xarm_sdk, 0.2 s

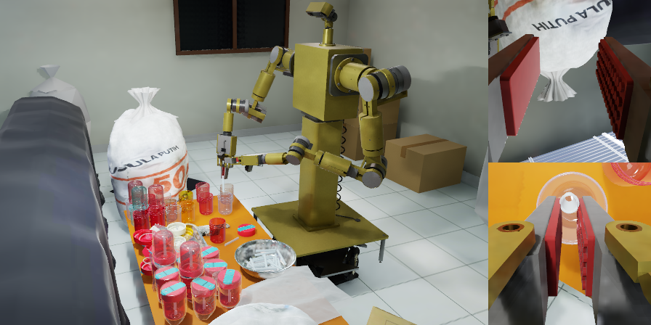R 404 -213 207, 13 13 -98, 54 -84 -4, 8. L 432 -28 355, 46 -85 -25, 89 44 13, 32. Camera 989 1675 997, -32 -88 -34, -94 34 0
right.set_servo_cartesian([403.9, -212.9, 207.3, -177.8, -10.1, 32.3])
right.set_gripper_position(84)
left.set_servo_cartesian([431.6, -27.6, 354.9, 152.2, 73.6, 89.6])
left.set_gripper_position(328)

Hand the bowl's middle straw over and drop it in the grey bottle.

right.set_servo_cartesian([402.8, -211.5, 194.0, -177.8, -9.9, 32.2])
right.set_gripper_position(79)
left.set_servo_cartesian([432.0, -27.7, 353.8, 115.0, 53.5, 48.4])
left.set_gripper_position(335)
